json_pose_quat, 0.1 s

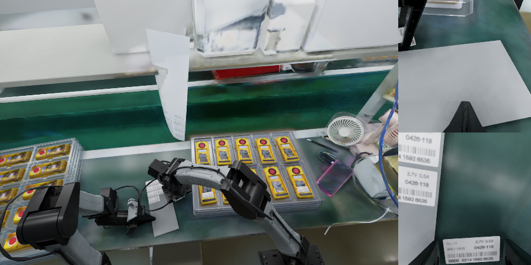R 278 71 15, 14 5 -99, 38 -92 0, 52. L 191 176 14, 2 -90 -44, -100 -4 3, 0. Camera -104 -10 847, 65 -4 -76, -9 -100 -3
{"right": {"position": [0.278, 0.071, 0.015], "rotation": [0.012, -0.978, -0.194, -0.072], "gripper": 0.052}, "left": {"position": [0.191, 0.176, 0.014], "rotation": [0.374, 0.618, -0.584, 0.372], "gripper": 0.000}}

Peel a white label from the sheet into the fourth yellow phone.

{"right": {"position": [0.277, 0.067, 0.009], "rotation": [0.007, -0.979, -0.194, -0.066], "gripper": 0.047}, "left": {"position": [0.191, 0.183, -0.002], "rotation": [0.342, 0.630, -0.606, 0.345]}}
